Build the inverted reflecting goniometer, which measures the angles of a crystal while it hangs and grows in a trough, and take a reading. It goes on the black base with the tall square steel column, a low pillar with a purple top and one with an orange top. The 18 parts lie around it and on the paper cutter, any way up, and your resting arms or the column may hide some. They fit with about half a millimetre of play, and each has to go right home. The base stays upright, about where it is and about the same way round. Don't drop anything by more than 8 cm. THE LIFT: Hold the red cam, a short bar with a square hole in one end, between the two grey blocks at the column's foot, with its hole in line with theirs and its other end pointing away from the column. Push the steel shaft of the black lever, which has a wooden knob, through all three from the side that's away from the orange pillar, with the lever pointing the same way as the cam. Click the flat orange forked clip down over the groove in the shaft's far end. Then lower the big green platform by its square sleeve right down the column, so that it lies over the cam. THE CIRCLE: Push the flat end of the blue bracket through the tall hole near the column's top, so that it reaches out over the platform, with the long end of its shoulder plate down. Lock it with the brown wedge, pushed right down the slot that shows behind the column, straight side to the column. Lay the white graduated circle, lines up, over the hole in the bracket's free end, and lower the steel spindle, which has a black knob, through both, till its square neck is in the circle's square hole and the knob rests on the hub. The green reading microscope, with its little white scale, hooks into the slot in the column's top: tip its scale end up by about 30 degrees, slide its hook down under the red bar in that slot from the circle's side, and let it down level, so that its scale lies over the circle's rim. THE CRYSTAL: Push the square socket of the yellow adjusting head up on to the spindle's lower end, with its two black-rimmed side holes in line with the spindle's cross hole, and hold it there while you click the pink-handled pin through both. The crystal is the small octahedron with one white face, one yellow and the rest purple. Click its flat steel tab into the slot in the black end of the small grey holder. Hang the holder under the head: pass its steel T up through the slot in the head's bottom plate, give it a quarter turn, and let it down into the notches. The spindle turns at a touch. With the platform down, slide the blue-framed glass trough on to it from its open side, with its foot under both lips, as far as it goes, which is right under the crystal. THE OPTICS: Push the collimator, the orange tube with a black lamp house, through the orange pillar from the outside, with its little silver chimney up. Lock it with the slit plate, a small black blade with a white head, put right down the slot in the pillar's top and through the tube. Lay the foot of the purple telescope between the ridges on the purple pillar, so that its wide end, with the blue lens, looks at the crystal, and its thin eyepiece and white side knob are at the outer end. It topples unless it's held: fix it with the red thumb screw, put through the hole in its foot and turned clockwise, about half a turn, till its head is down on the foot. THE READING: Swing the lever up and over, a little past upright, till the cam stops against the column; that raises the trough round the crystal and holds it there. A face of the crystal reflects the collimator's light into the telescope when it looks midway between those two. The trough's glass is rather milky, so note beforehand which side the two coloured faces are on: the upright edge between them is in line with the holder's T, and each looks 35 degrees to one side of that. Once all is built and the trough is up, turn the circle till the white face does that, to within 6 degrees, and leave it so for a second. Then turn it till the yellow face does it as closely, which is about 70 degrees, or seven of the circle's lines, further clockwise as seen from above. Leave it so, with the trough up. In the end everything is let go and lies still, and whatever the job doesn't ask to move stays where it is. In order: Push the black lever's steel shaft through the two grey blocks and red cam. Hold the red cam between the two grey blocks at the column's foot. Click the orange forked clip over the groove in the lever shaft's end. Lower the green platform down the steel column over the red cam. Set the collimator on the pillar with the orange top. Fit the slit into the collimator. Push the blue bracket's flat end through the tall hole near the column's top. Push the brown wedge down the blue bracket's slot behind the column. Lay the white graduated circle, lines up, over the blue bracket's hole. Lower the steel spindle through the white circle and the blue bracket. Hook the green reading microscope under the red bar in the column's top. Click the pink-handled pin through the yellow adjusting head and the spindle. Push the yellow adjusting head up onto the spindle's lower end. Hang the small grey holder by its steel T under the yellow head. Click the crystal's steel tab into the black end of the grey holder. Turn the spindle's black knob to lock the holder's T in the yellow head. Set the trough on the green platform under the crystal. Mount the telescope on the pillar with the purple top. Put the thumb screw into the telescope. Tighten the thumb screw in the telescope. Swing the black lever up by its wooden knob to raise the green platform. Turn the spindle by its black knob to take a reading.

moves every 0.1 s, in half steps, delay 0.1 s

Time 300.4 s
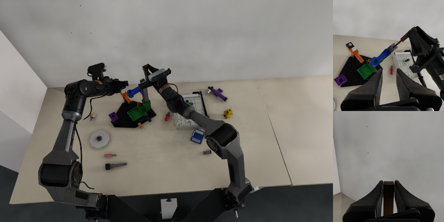C559 R480673412442489581581501558017 L458670383542567561589457486022

R497508498
R497506498
R497504498
R498504499
R498504499
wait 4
R500504500
R502506501498498503490
R501512503
R501518503
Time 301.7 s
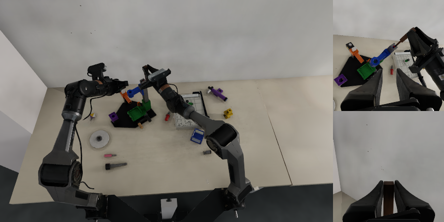C559 R480674412442490581581502558017 L458670383542567561589457486022

R501520503
R501522503
R501520503
R501520503
R501518503
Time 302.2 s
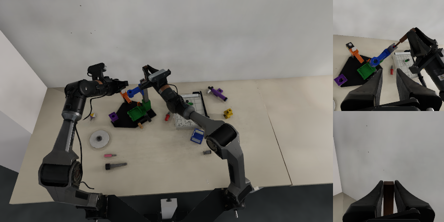C559 R480674412442489581581503558017 L458670383542567561589457486022

R501518503
R501516503
R501516503
R501516503
R501516503
R501516503
R501514503
R499512502
R499506502
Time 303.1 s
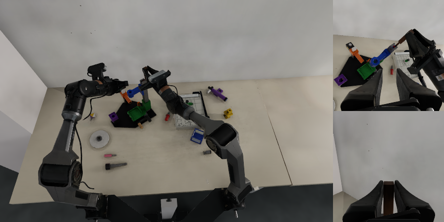C559 R479676412442490581581503559017 L458670383542567561589457486022

hold
hold
R502504501
R502508501
R502514501
R501520503
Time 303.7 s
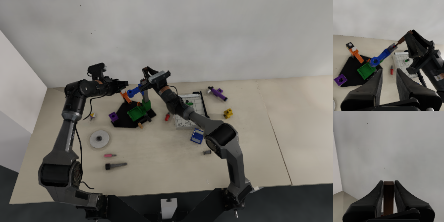C559 R479677412442489580581502559017 L458670383542567561589457486022

R501520503
R499516502
R500510500
hold
hold
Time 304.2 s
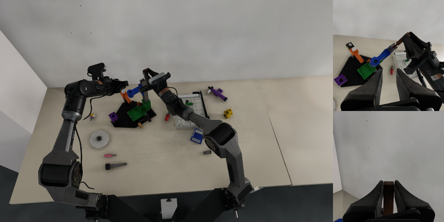C559 R480680412442490581581503559017 L458670383542567561589457486022

hold
R500508500
R500514500
R498528499
R497538501
R497540501
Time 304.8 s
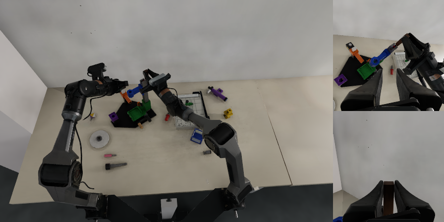C559 R480682412442489581581503559017 L458670383542567561589457486022

R497534501
R498524499
R498518499
R500520500
R499526502
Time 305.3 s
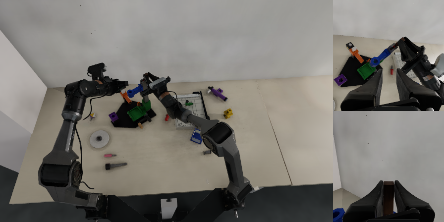C559 R480687412442488581581503559017 L458670383542567561589457486022

R499530502
R499526502
R499522502
R497522501
R497522501
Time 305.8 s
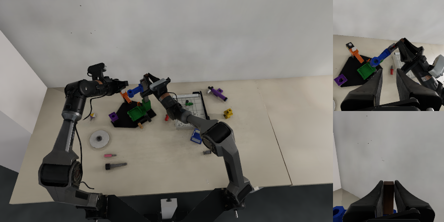C559 R480688412442487580581503559017 L458670383542567561589457486022

R499522502496502495490
R498522503496502495490
R500522504495502497490
R500522504496502495490
R499522502496502495490
R500522504496502495490
R500522504
R501522503
R501522503
R500520504
R499510502497500498490 L484524507490488494506
R500500500500500500490 L469548512481478489506
R500502500500502500514 L456566515472470485508
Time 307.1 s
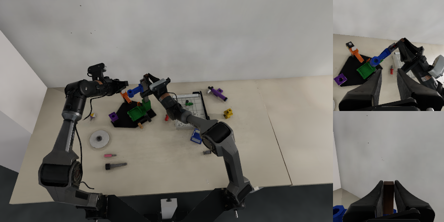C559 R480688412442487580581502559017 L457671382542568560589455488026

R502502501500502500514 L446576519470468484505
R516506482498502499511 L445580518468466483506
R531512460 L446580512468466483500
R556496466493504496500 L453574509471468482507
R571466480490508494500 L455570505473468483506
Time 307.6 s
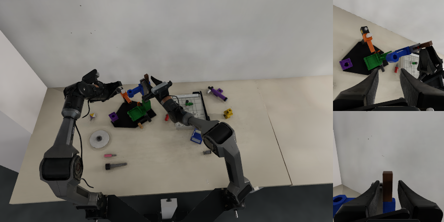C559 R484693407442492581581502558030 L447686385536576554582447520038

R564454495491508495500 L465554504479476488500
R573458502486510492500 L468548502481476489500
R581468502481512489500 L468548502481478489500
R586472501478512486500 L467552501479476488500
R589472493478512486500 L465554500479474488506
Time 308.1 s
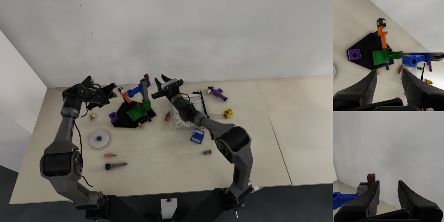C559 R499684407448503585585502552030 L440695384534581549573445540041

R590474487478512486500 L466554498479474488507
R588478483477512488500 L467552496479474488500
R559486487484508492500 L462558493478470486500
R533492492491504495500 L457564490474468484500
R512498496 L454570486473464483500
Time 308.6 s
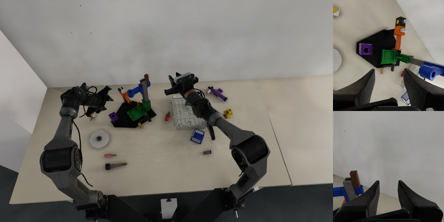C559 R512680405454515587589503546030 L434704383532584543561447558047

R507498497 L454570484473462483500
R507494497 L456570480473462483500
R507494497 L456568480473462483500
R507494497 L460566478474462482500
R507494497 L461566476473462483500
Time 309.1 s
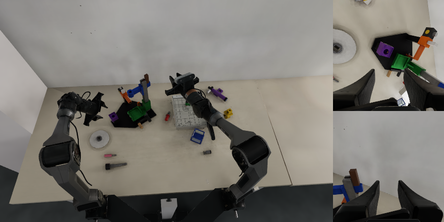C559 R513681405454517587589502546030 L425718378531589534536456582047

R507494497 L463566473473462483500
R507492497 L462564470473460483500
R507492497 L464562467473460483500
R507492497 L468560464473460483500
R507492497 L471560463473462483500
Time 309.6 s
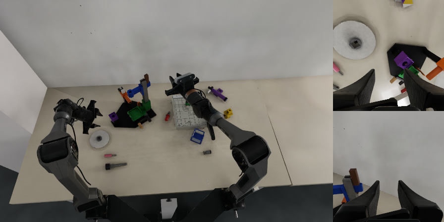C559 R513681405454517587589502546030 L418730372532591526509470595047

R505492499 L472558462473462483500
R505490499 L481542474481472489500
R504492498 L483538473483474490500
R504492498 L485536475483476490500
R504492498 L486536473483476490500
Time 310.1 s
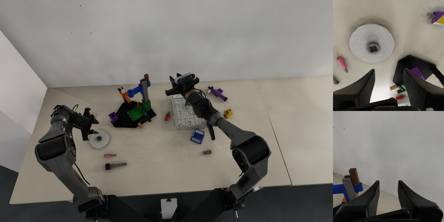C559 R513681404454517587589502546030 L414737366534592520489483598047

R504492498 L489528479486482492500
R504492498 L492524483488484493500
R503492499 L493522484490486494500
R503494499 L494524482490486494500
R503494499 L494524482490486494500
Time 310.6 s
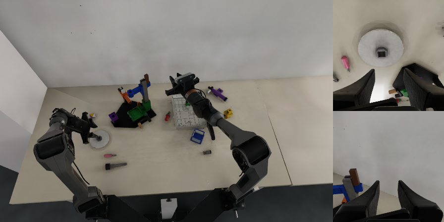C559 R513681404454517587589502546030 L412741363535592517478490597047

R503494499 L493522484490486494500
R503494499 L493522484490486494500
R503494499 L493520484490488494500
R503494499 L496516488491490495500
R503494499 L498512492493494496500
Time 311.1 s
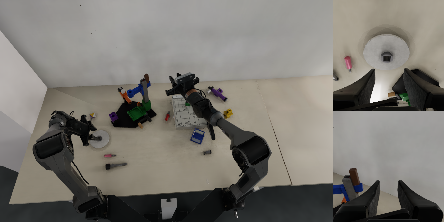C559 R513681404454517587589502546030 L410743361536592516472495596047

R503494499 L500510493495496497500
R503494499 L500510493
R503494499 L501510494
R502496501 L501510494
L500508493
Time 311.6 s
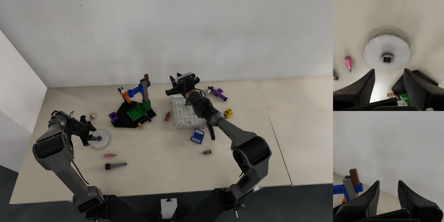C559 R513680404454517587589502546030 L410743361536592516471495596047

L500510493
L500510493
L501510494
L501510494
L500510493
L500510493
L505524496497504498500
L508536498497512498500
L508542498497514498500
L511538497498512499500
L512530500498506499500
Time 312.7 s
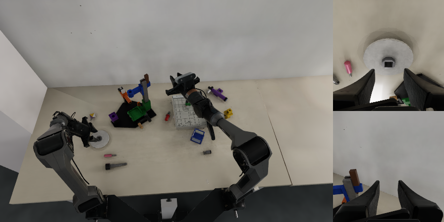C559 R513680404454517587589502546030 L411748360537592513476496597047

L512526500
L512526500
L511526497
L511526497
L509522496
